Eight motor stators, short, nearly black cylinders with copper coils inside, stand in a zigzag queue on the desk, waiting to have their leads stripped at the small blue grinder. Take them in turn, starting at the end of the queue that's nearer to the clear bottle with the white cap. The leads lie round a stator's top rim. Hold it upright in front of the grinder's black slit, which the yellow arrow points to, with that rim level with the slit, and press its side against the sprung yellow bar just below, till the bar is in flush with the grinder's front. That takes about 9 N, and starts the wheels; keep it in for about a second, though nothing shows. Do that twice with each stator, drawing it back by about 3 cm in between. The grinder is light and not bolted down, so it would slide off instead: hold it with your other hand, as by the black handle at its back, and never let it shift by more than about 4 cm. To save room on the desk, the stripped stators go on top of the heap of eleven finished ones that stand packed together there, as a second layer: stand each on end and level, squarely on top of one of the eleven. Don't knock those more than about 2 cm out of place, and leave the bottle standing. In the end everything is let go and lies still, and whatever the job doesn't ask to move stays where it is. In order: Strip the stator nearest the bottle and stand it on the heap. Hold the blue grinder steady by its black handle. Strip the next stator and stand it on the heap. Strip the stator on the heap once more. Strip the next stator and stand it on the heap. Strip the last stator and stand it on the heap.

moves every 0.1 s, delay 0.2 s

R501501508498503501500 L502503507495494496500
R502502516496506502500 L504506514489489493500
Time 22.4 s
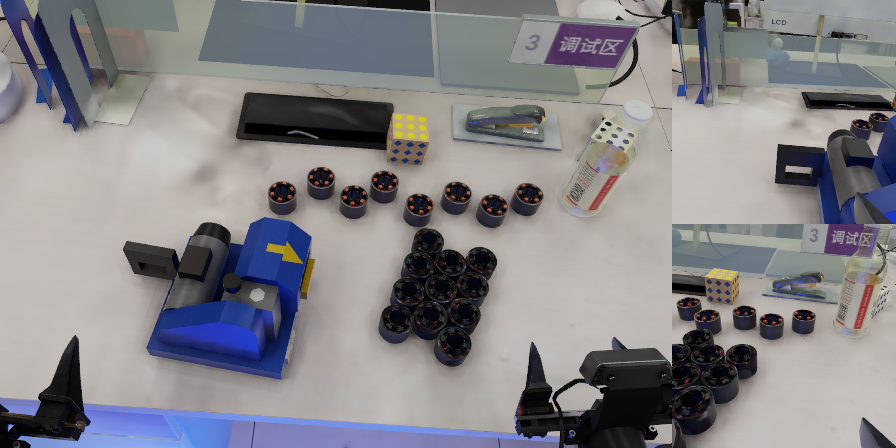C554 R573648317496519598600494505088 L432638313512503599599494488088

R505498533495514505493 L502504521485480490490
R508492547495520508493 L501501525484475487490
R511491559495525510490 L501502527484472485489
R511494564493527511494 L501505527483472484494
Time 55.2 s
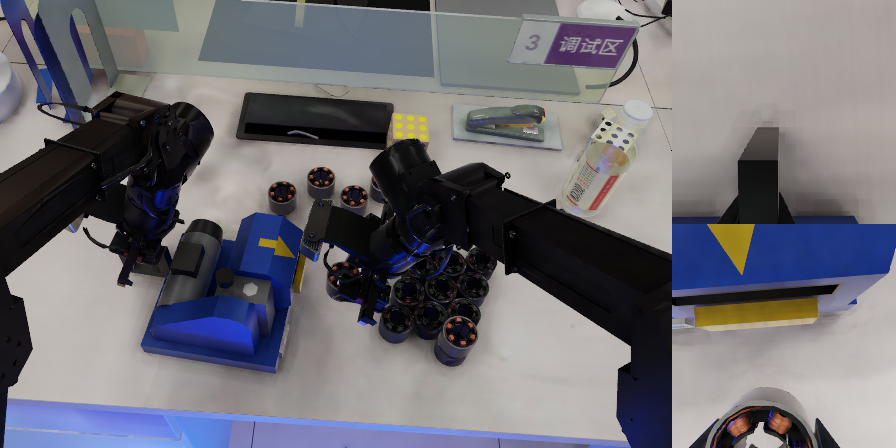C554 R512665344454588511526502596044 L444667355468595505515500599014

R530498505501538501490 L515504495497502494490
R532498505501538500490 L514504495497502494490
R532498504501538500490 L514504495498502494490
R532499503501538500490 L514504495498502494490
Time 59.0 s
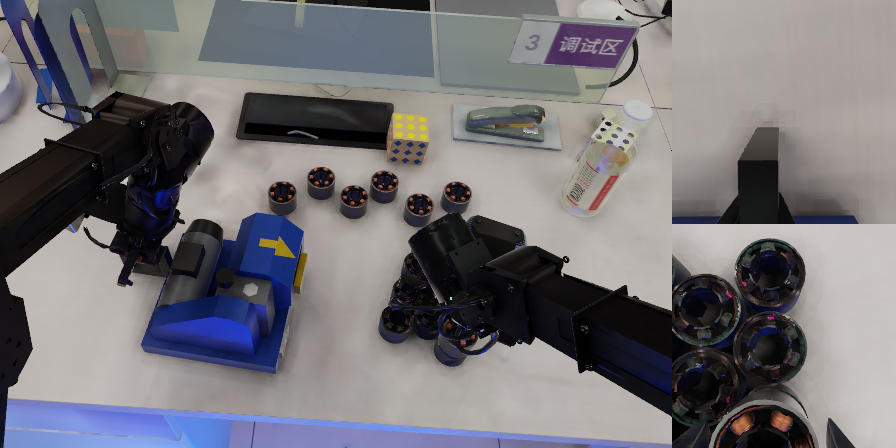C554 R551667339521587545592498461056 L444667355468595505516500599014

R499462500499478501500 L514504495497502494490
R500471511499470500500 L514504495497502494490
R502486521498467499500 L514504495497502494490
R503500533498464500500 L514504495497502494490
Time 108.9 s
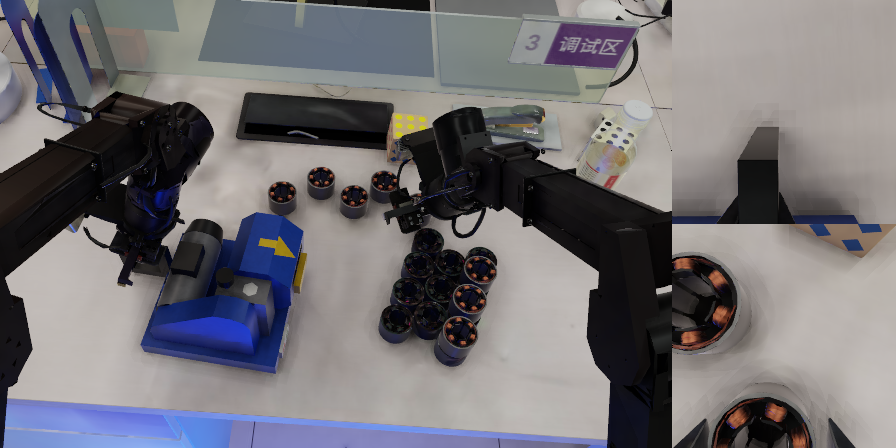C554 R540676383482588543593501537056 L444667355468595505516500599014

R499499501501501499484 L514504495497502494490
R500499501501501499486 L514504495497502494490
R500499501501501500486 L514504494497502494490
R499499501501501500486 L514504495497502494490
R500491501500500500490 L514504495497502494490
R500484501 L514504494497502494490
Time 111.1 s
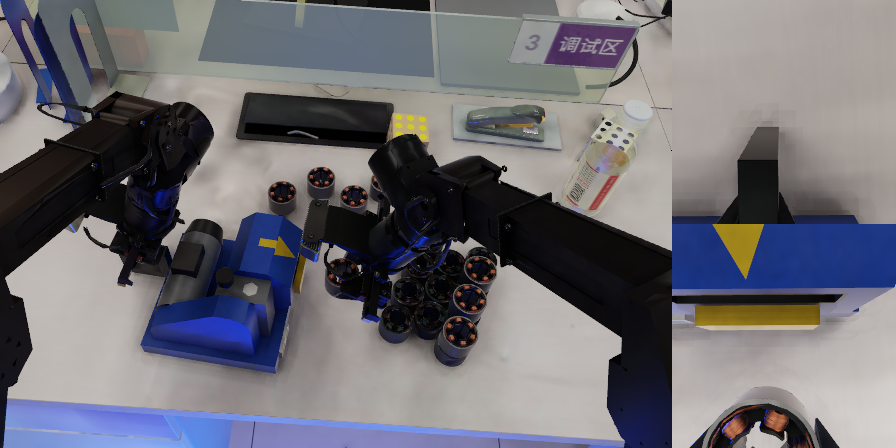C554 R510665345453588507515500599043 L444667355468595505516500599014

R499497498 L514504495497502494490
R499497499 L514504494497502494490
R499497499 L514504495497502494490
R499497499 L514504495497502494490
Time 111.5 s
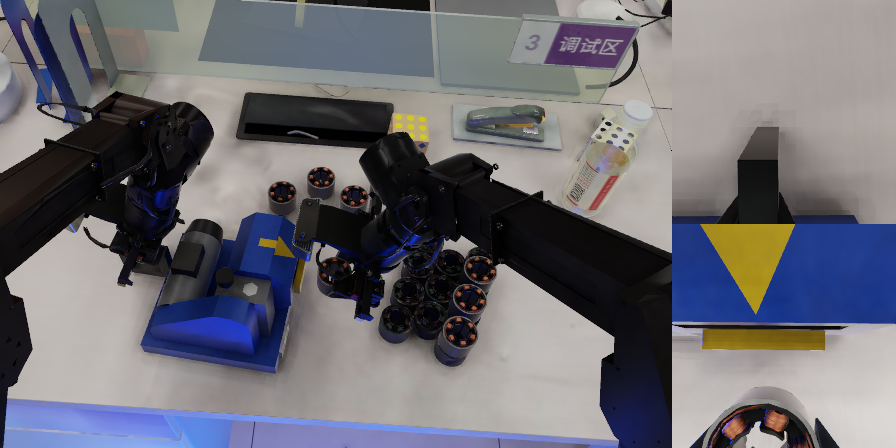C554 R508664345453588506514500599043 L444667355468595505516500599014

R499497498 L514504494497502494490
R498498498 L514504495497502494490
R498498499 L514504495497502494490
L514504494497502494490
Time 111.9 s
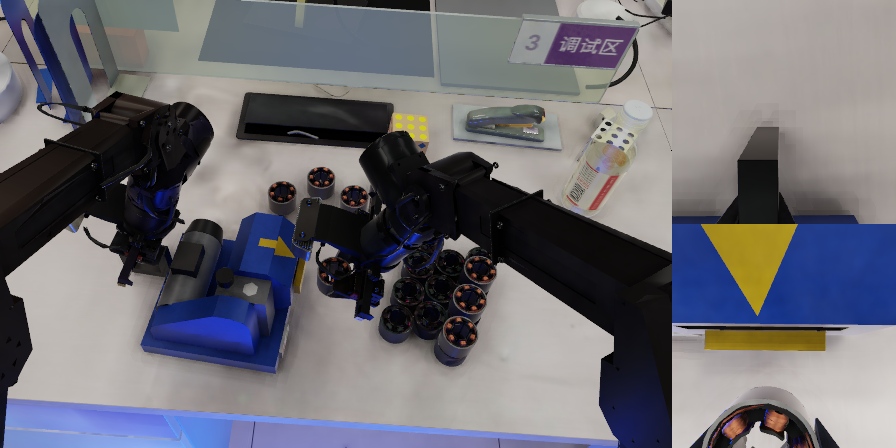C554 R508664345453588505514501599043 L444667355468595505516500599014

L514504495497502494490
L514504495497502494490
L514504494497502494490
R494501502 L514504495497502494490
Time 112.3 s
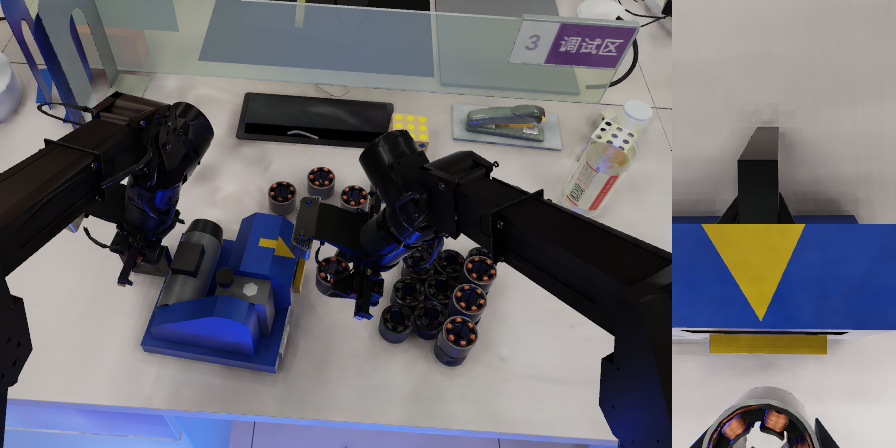C554 R507663345452588505513502599043 L444667355468595505516500599014

R488502504500501500490 L514504495497502494490
R481502504500501502490 L514504494497502494490
R476500504501500503490 L514504495497502494490
R476499505502499504490 L514504495497502494490
R472498506504498506490 L514504494497502494490
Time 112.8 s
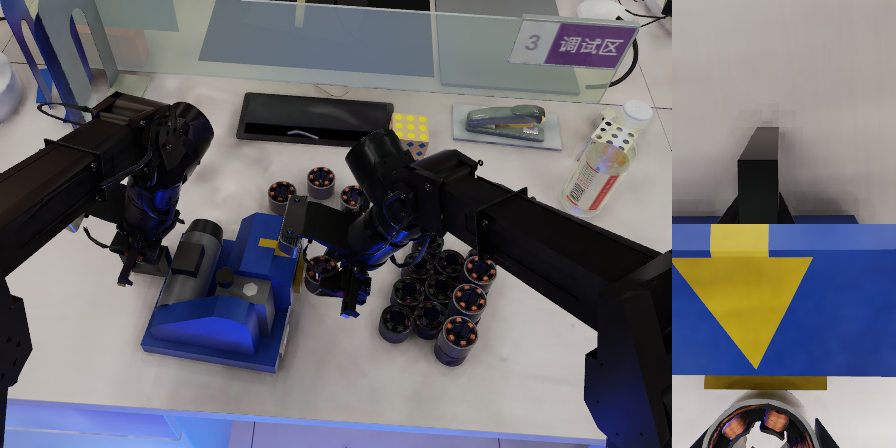C554 R504664346452588504515503599043 L444667355468595505516500599014

R472497506505498506490 L514504495497502494490
R474497506505498506490 L514504495497502494490
R475497506505497507490 L514504494497502494490
R475497506506497507490 L514504495497502494490
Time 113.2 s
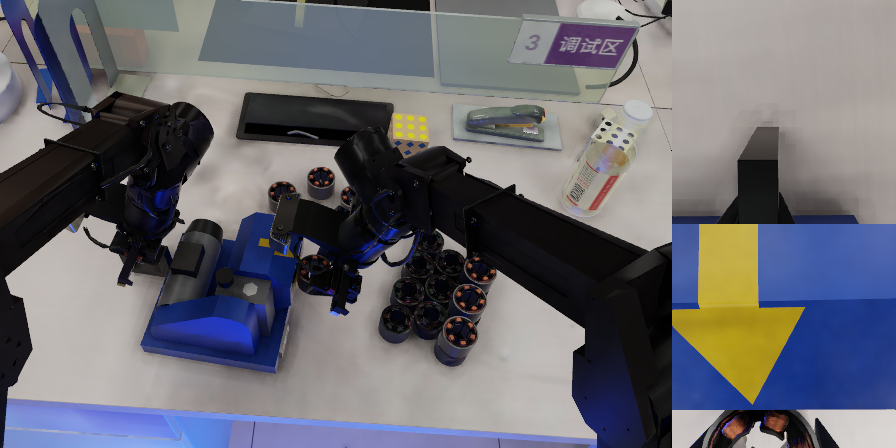C554 R501664346452588504516505599043 L444667355468595505516500599014

R475497506506497507490 L515504495497502494490
R475496506506497507490 L515504494497502494490
R476497506506496507490 L515504495497502494490
R476497506506496507490 L515504495497502494490
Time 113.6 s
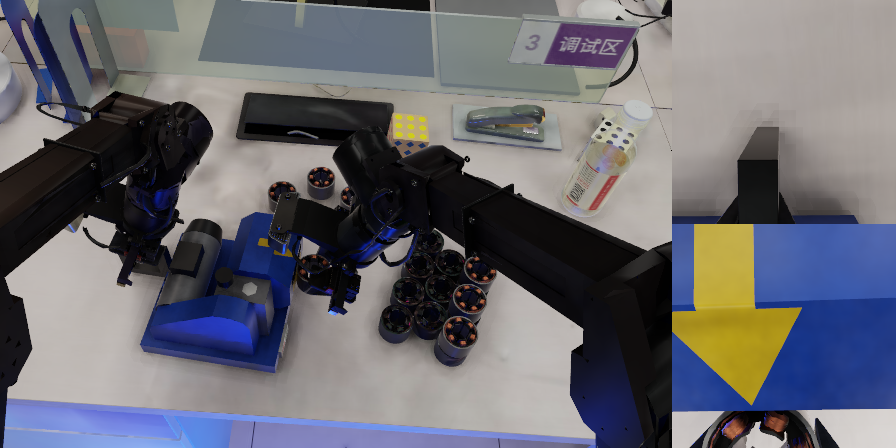C554 R501664346453588504517505598043 L444667355468595505516500599014

R475496506506496507490 L515504495497502494490
R476497506506496507490 L515504495497502494490
R476497506506496508490 L515504495498502494490
R476497506506496508490 L515504495498502494490
R475496506506496508490 L515504495497502494490
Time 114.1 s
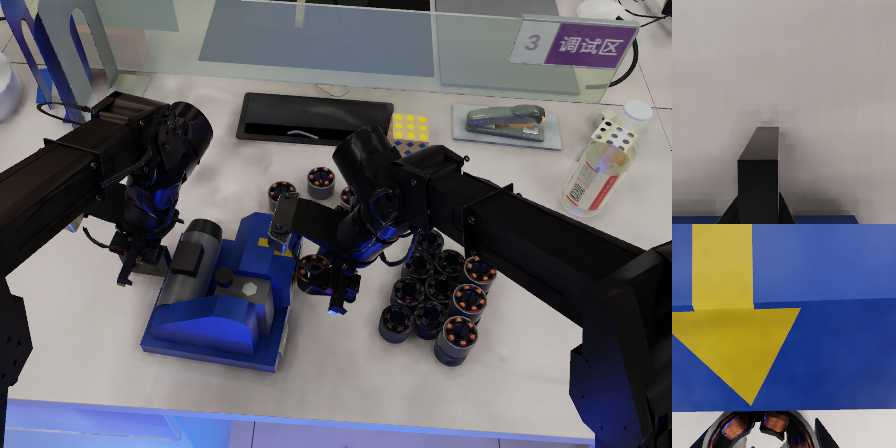C554 R501664346453588504517505598043 L444667355468595505515500599014

R475497506506496508490 L515504495497502494490
R484497504506497506490 L515504494497502494490
R492497503505497504490 L515504495497502494490
R502498502504497502490 L515504495497502494490
R512499500503498500490 L515504495497502494490
R516499499503498501490 L515504495497502494490
R523498497 L515504495498502494490
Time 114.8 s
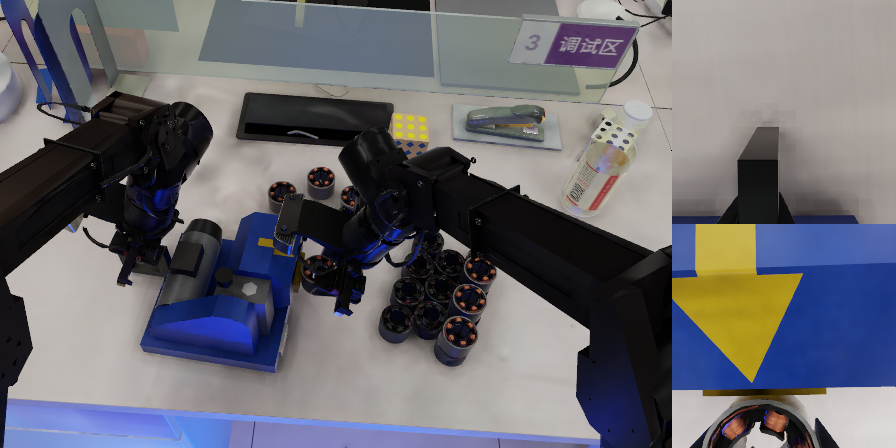C554 R503664346453588504517504599043 L444667355468595505515500599014

R521496500 L514504495498502494490
R514497501 L514504495497502494490
R500498500 L514504495497502494490
R491497501 L514504494497502494490
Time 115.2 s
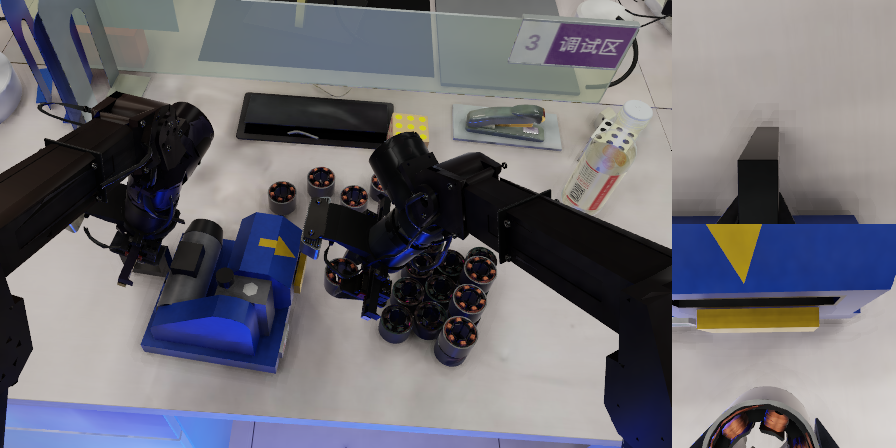C554 R511665345453588505516503599043 L444667355468595505516500599014

R482497502 L514504495497502494490
R477499504 L514504495497502494490
R476501504501500501490 L514504494497502494490
R476501505501500502490 L514504495497502494490
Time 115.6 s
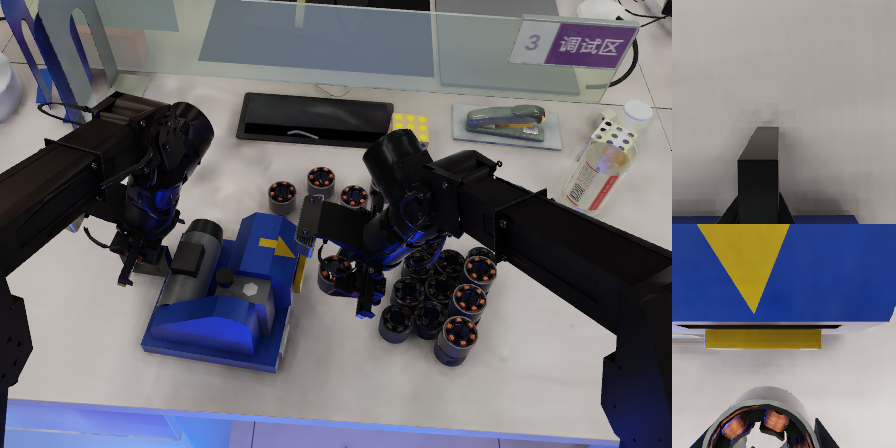C554 R507663345451587505514502599043 L444667355468595505516500599014

R478500506502500503490 L514504495497502494490
R471499507504499505490 L514504495497502494490
R473499507505498506490 L514504495497502494490
R474498507506498507490 L514504494497502494490
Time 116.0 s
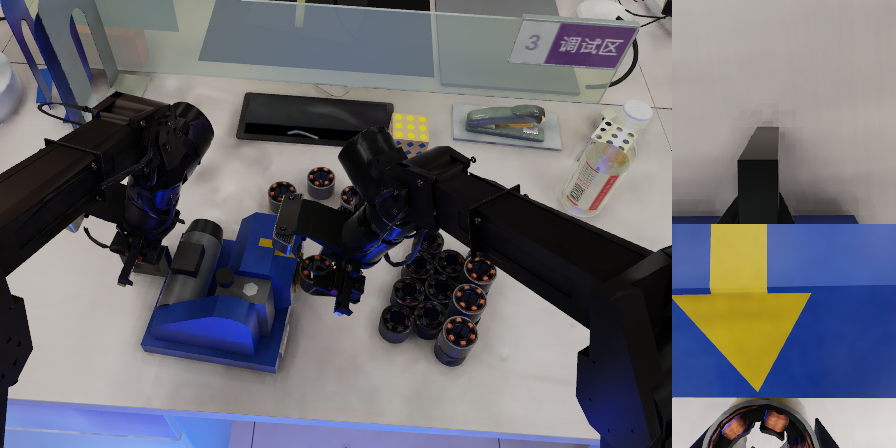C554 R502664346452588503515505599043 L444667355468595505516500599014

R474498507506497507490 L514504495497502494490
R474498507506497507490 L514504495497502494490
R474498507507496507490 L514504494497502494490
R475498507506496507490 L515504494497502494490
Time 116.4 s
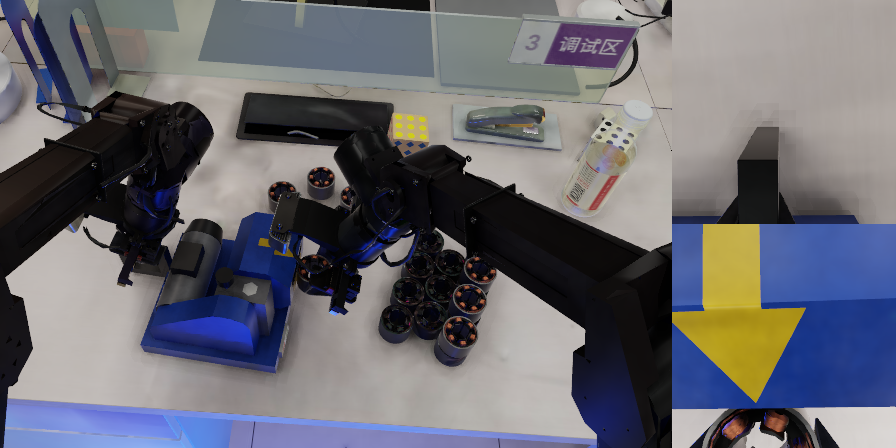C554 R501664346452588503517505598043 L444667355468595505515500599014

R475498507506496507490 L515504495497502494490
R475497506507496507490 L515504494497502494490
R475497506507496507490 L515504494497502494490
R475498506507496507490 L515504495497502494490
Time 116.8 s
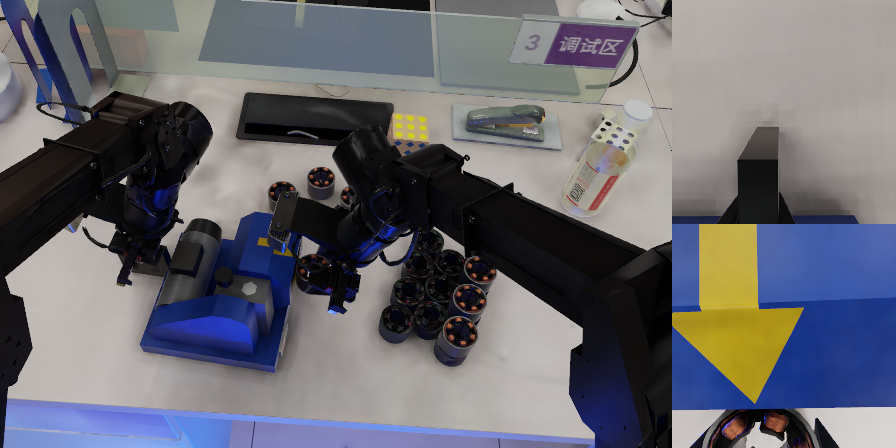C554 R501664346453588503517506598043 L444667355468595505515500599014

R475498506507496507490 L515504494497503494490
R475497507507496507490 L515504495497503494490
R475497506507496507490 L515504495497502494490
R475498506507496507490 L515504494497502494490
R484498505506497505490 L515504494497502494490
R493498504506497504490 L515504495497503494490
R503499503505497502490 L515504495497503494490
R513500501503498500490 L515504495497502494490
R516500502503500501490 L515504494497502494490
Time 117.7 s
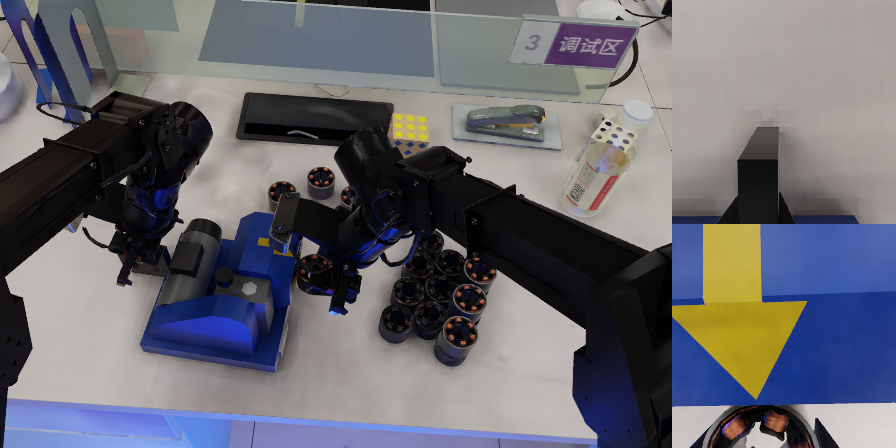C554 R502664346452588504517504599043 L444667355468595505515500599014

R522498500502501500490 L515504494497502494490
R529496510503515500490 L515504495497502494490
R531497517503527500490 L515504495497502494490
R533498523502535499490 L515504495498502494490
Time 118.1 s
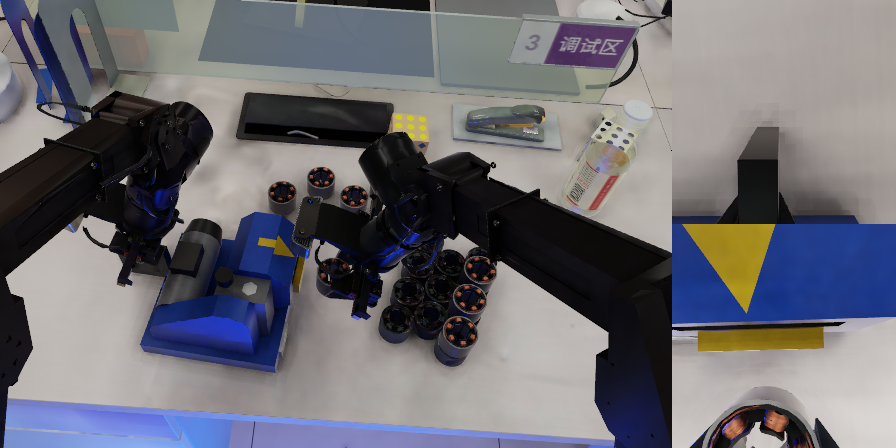C554 R509665346452588506519504598043 L444667355468595505515500599014

R534497526502537499490 L515504495498502494490
R536497525502537499490 L514504495497502494490
R537498523502537499490 L514504494497502494490
R537497522503538499490 L514504494497502494490
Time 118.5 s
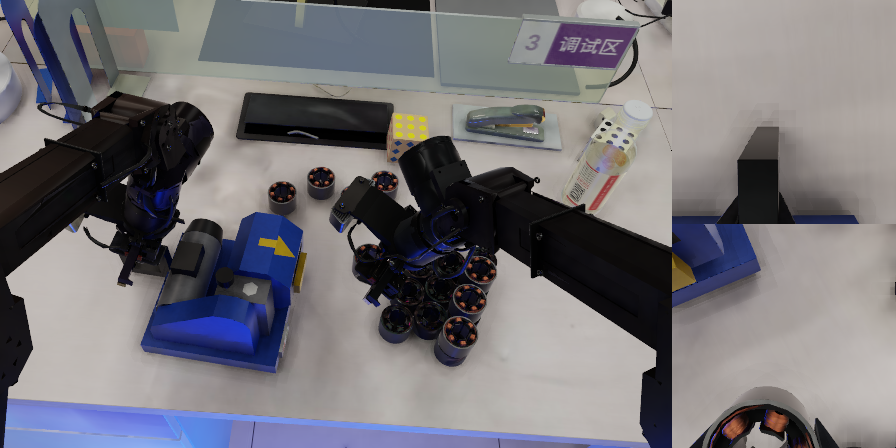C554 R521665352460588524556503583043 L444667355468595505516500599014

R538497520503538499490 L514504495497502494490
R539496519503538499490 L514504494497502494490
R541497517503538499490 L514504494497502494490
R542497515503538498490 L514504494497502494490
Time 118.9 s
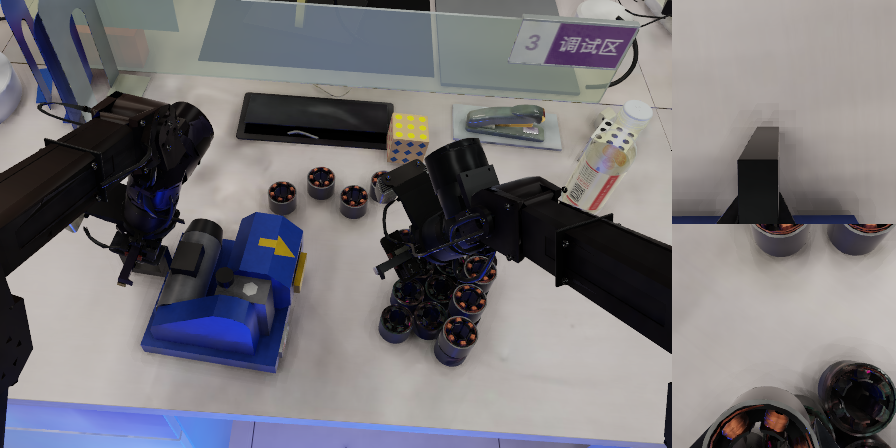C554 R534665358476589539587502549043 L444667355468595505516500599014

R544496513502539498490 L514504494497502494490
R545496511502539498490 L514504495497502494490
R545497510502539497490 L514504494497502494490
R539501504502535497490 L514504494497502494490
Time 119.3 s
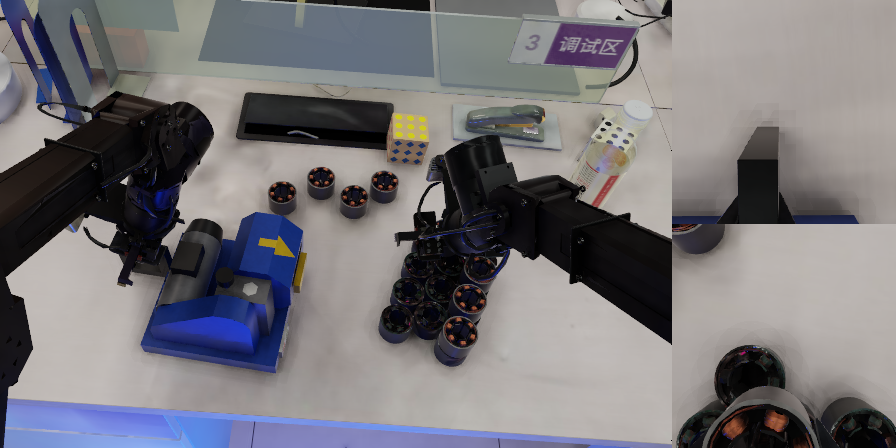C554 R548664362496589546600502505043 L444667355468595505516500599014

R533504498501532497490 L514504494497502494490
R519506493501520497490 L514504494497502494490
R510507490501510496490 L514504495497502494490
R506504494502504496490 L514504494497502494490
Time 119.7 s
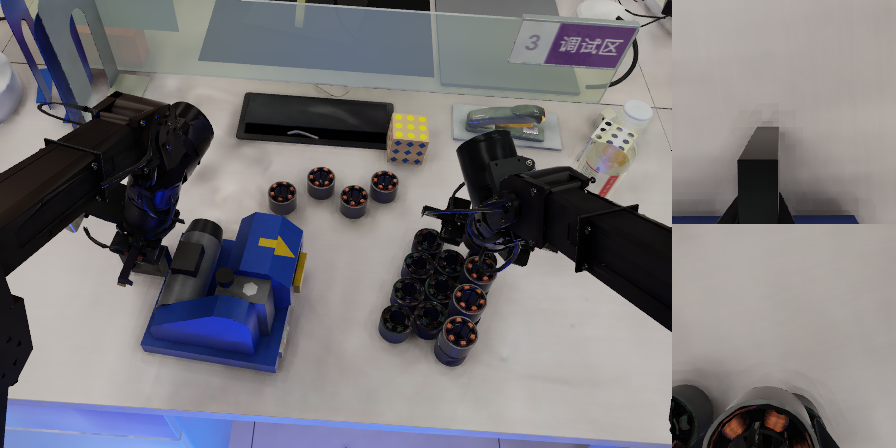C554 R559665363514589544594501466043 L444667355468595505516500599014

R505497500503502496490 L514504494497502494490
R506495503503502496490 L514504495497502494490
R507495503503502496490 L514504494497502494490
R507495503503502496490 L514504494497502494490
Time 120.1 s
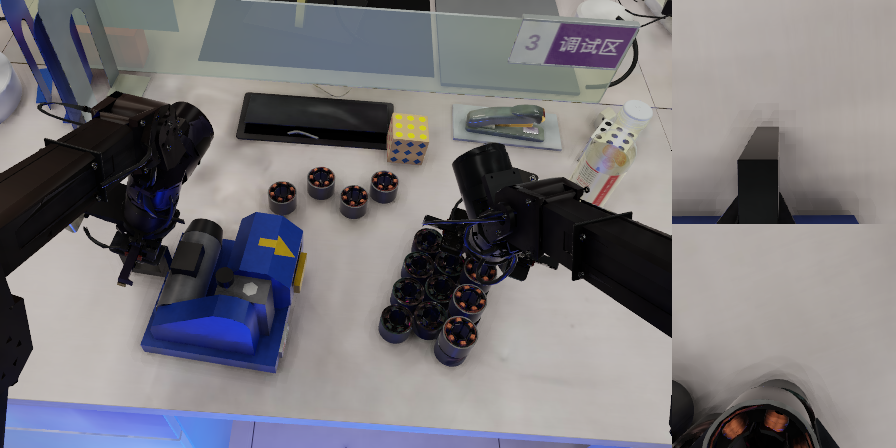C554 R559668360516589542593501462043 L444667355468595505516500599014

R507495503503502496490 L514504494497502494490
R505496502502501497490 L514504494497502494490
R503498501 L514504495497502494490
L514504494497502494490
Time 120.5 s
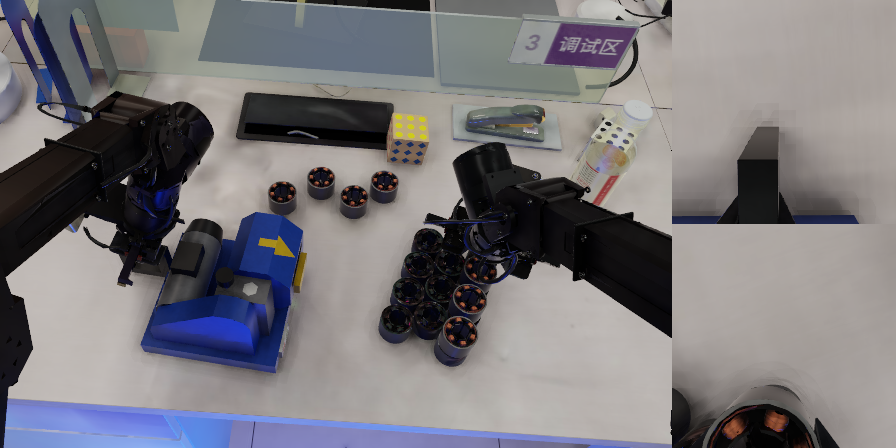C554 R560667361519588543592499461043 L444667355468595505516500599014

L514504494497502494490
L514504495497502494490
L514504494497502494490
R499502498 L514504494497502494490
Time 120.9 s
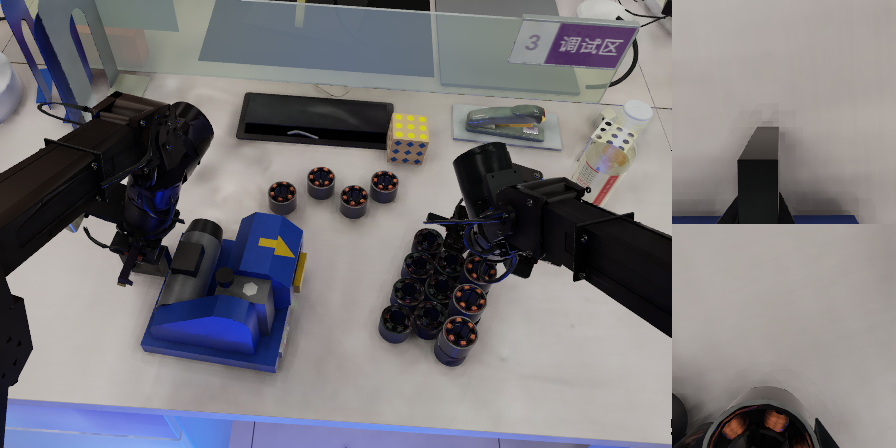C554 R561667361520588543592499461043 L444667355468595505516500599014

R498504497 L514504494497502494490
R498506497 L514504494497502494490
R499505499 L514504494497502494490
R500503500501501500514 L514504495497502494490
R500502500500501500514 L514504494497502494490
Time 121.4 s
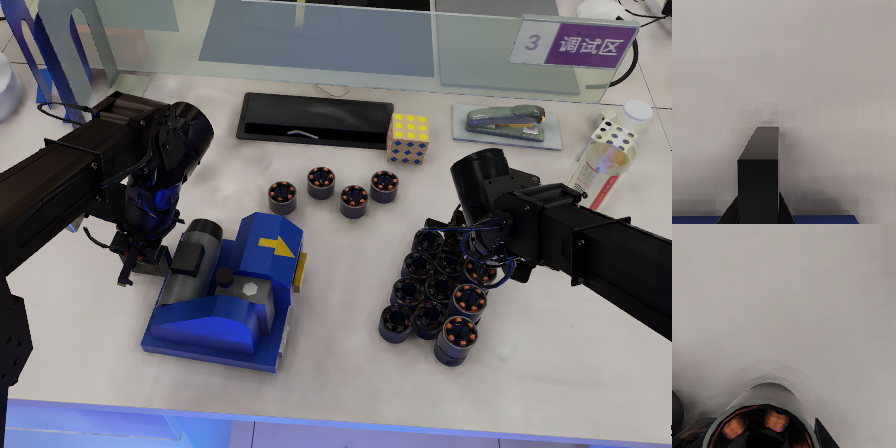C554 R560668360520588543592498461043 L444667355468595505516500599014

R499502500500500501510 L514504494497502494490
R499503498 L514504494497502494490
R498503498 L514504494497502494490
R498503498 L514504495497502494490
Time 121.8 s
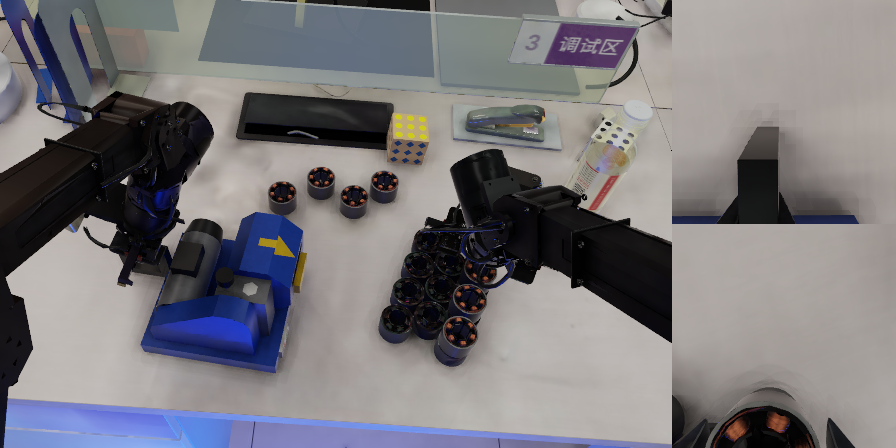C554 R561668360521587545592499460056 L444667355468595505516500599014

R499503498 L514504494497502494490
R499495498 L514504494497502494490
R500487498 L514504494497502494490
R499473500500491500500 L514504494497502494490
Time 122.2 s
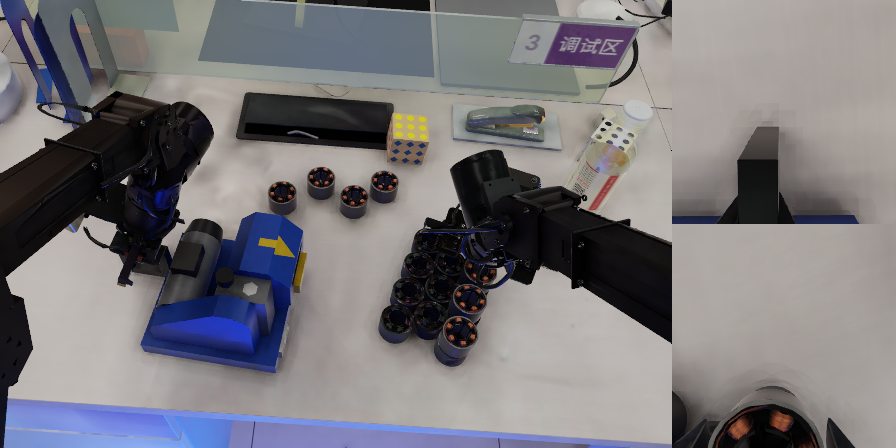C554 R560668360520587545592499461056 L444667355468595505516500599014

R499463501501481500500 L514504495497502494490
R493470508501472500500 L514504494497502494490
R487481514501468500500 L514504494497502494490
R478496522501466500500 L514504494497502494490
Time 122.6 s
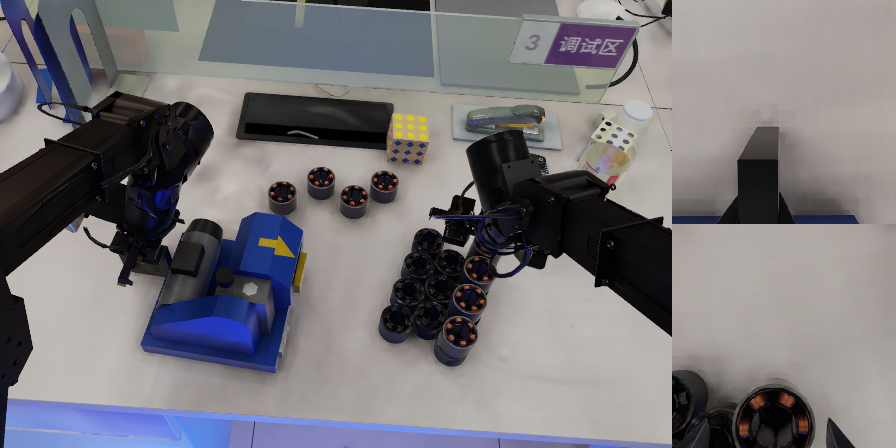C554 R559658361512587548597500474056 L444667355468595505516500599014

R473503529502465500500 L514504494497502494490
R470507532502464501500 L514504494497502494490
R469506533503464501500 L514504494497502494490
R470505532503464501500 L514504494497502494490
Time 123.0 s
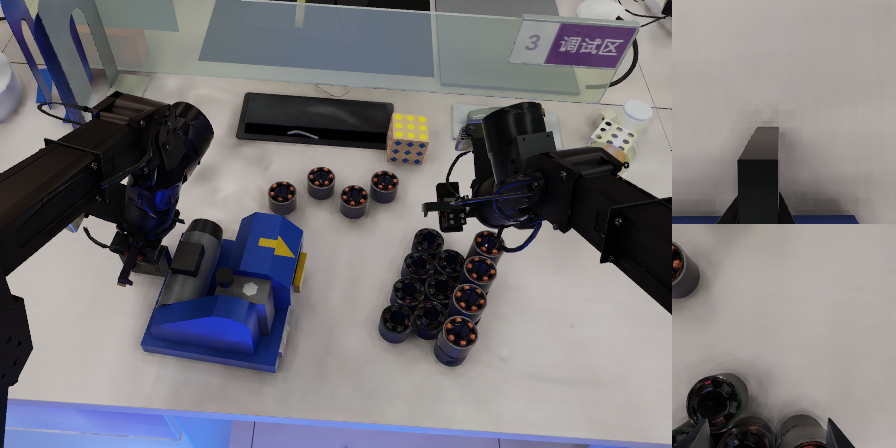C554 R552656369491587549599502515056 L444667355468595505516500599014

R470506530503464501500 L514504495497502494490
R471507528502464501500 L514504495497502494490
R471508527502464501500 L514504494497502494490
R473512522501463501500 L514504494497502494490
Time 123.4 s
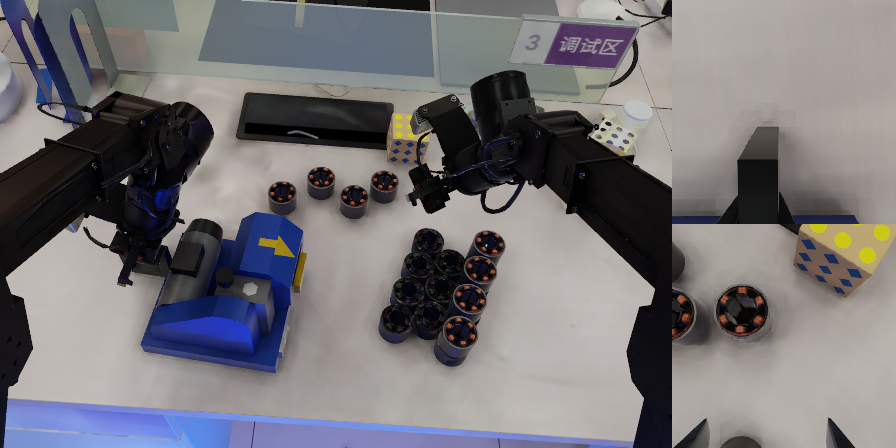C554 R541659382469585543583502556056 L444667355468595505516500599014

R476516517501463501500 L514504495497502494490
R486518505500471501500 L514504495497502494490
R493518496499479501500 L514504494497502494490
R497509496499489501500 L514504494497502494490
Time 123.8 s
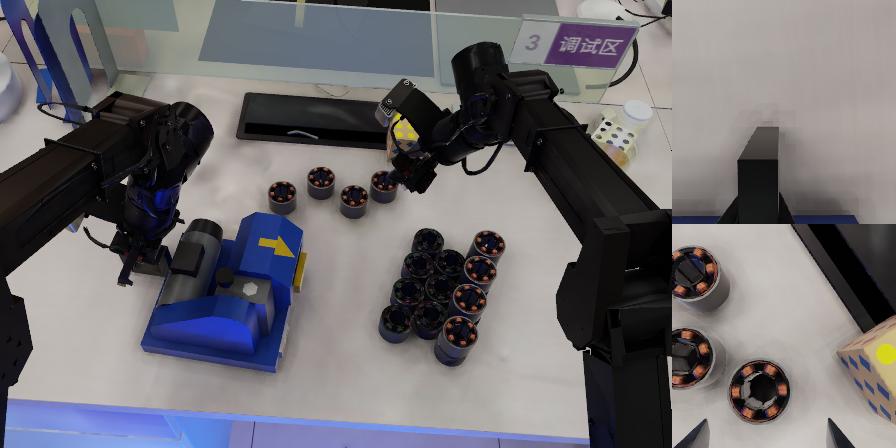C554 R532663393452583528552501585056 L444667355468595505516500599014

R497502497500495502500 L514504494497502494490
R497500498500497502500 L514504494497502494490
R497499499 L514504495497502494490
R497497499 L514504494497502494490
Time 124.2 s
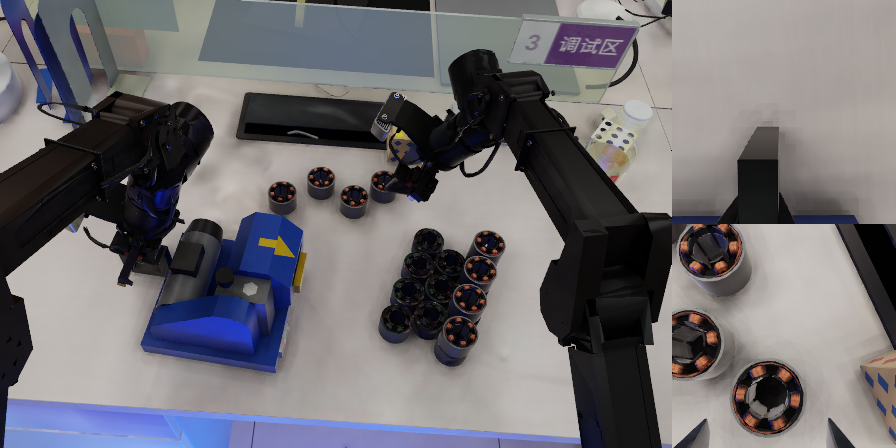C554 R531667392450584521541501591056 L444667355468595505516500599014

R498499498 L514504494497502494490
L514504494497502494490
L514504494497502494490
L514504494497502494490
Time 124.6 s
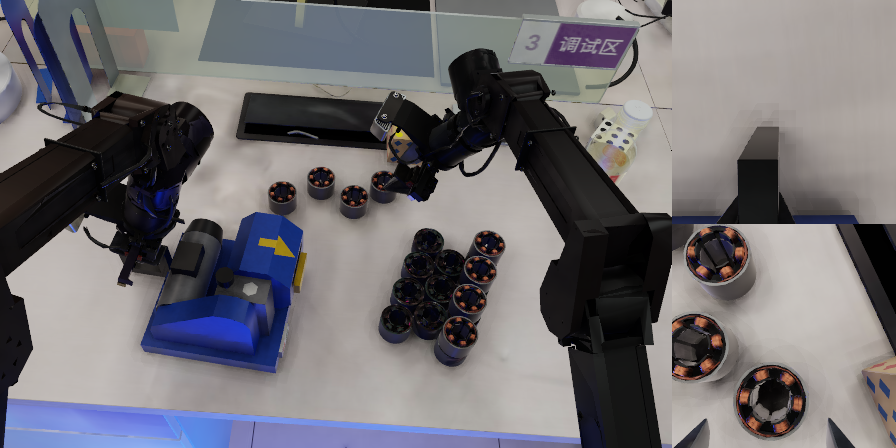C554 R530667392448583521540502592056 L444667355468595505516500599014

L514504495497502494490
L514504495497502494490
R495506502 L514504494497502494490
R490511505 L514504494497502494490
R490519506 L514504494497502494490
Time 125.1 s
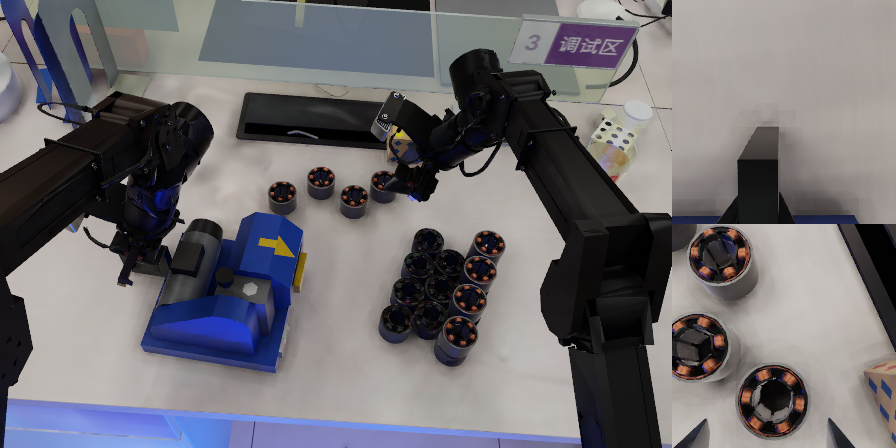C554 R530667392448583521539502592056 L444667355468595505516500599014

R490522505 L514504494497502494490
R495519504 L514504494497502494490
R499517503 L514504495497502494490
R500510503501501499472 L514504495497502494490
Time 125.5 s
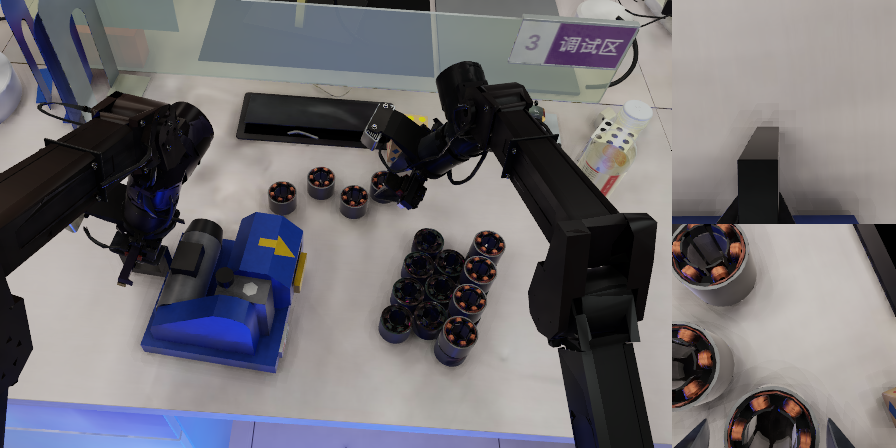C554 R527674393447583519538503592056 L444667355468595505516500599014

R500503503501501499472 L514504494497502494490
R500501501500501500485 L514504494497502494490
R499501500500501500486 L514504494497502494490
R499501501500501500486 L514504494497502494490
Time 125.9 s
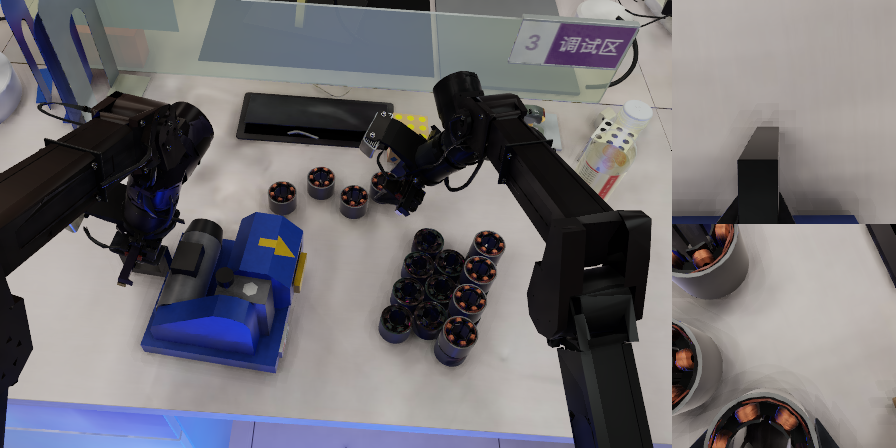C554 R527677393447583520539502592043 L444667355468595505516500599014

R500501501500501499486 L514504494497502494490
R500493501 L514504494497502494490
R500486500 L514504494497502494490
R499474497500498500490 L514504495497502494490
R498464495501496501490 L514504495497502494490
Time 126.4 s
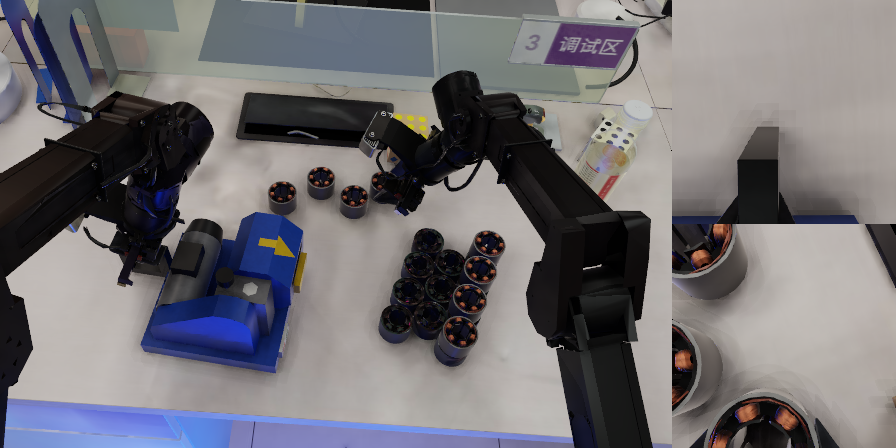C554 R527676393448583520539502592043 L444667355468595505516500599014

R492464480501494501490 L514504494497502494490
R487470465500493501490 L514504494497502494490
R480475452501491502490 L514504494497502494490
R477477449504490503490 L514504494497502494490
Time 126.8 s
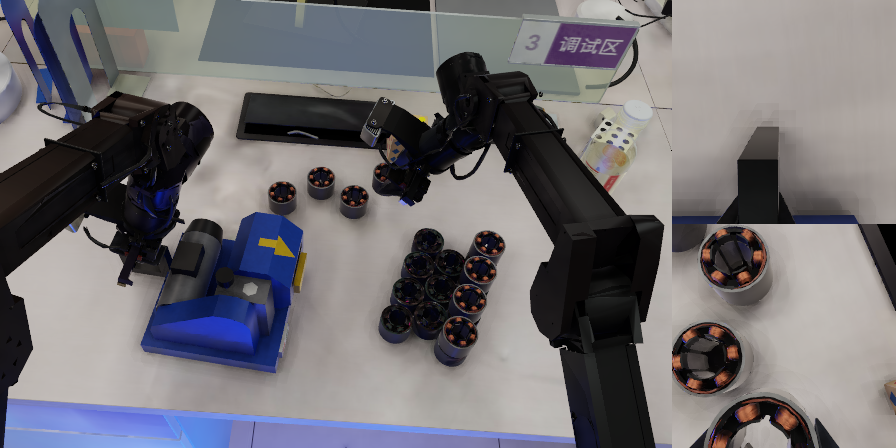C554 R527668388449585516536504593043 L444667355468595505516500599014

R477486447505490503490 L514504495497502494490
R477493447504491503490 L514504495497502494490
R478496449504491503490 L514504494497502494490
R479496450504492503490 L514504494497502494490
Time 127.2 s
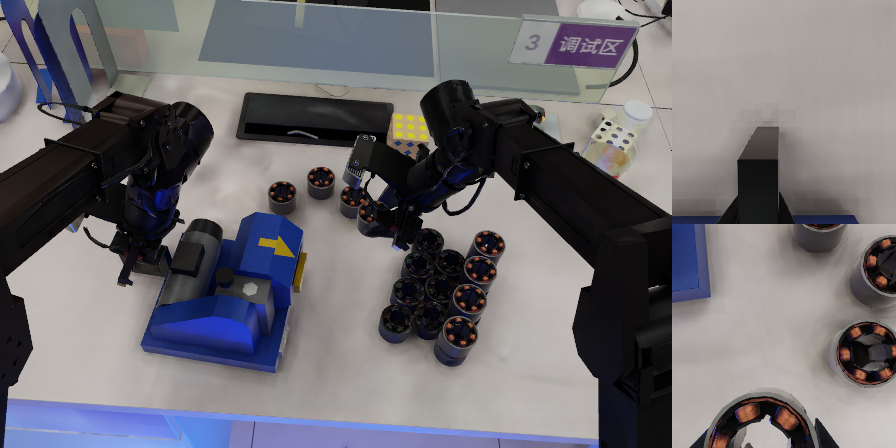C554 R520664366448585509526505597043 L444667355468595505516500599014

R478495462504494503490 L514504494497502494490
R477495474504495503490 L514504494497502494490
R480495491503498502490 L514504494497502494490
R484495500 L514504494497502494490
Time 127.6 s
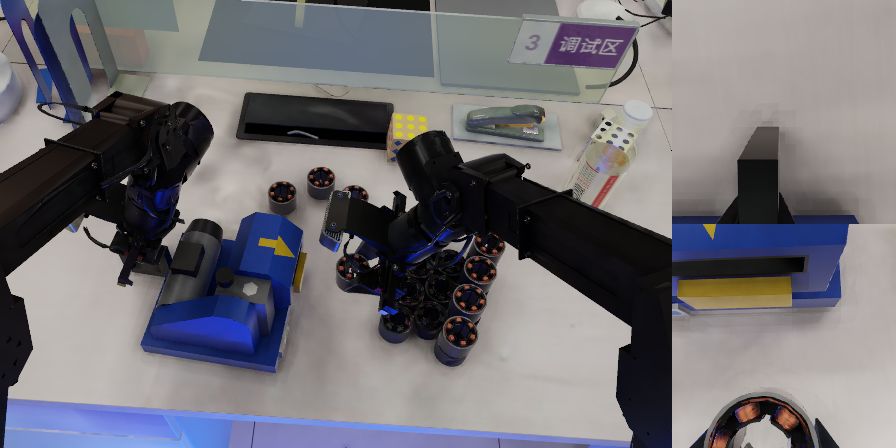C554 R513665346446584505516504599043 L444667355468595505516500599014

R490494504 L514504495497502494490
R496496505 L514504495497502494490
R499496504 L514504494497502494490
R498496503 L514504494497502494490
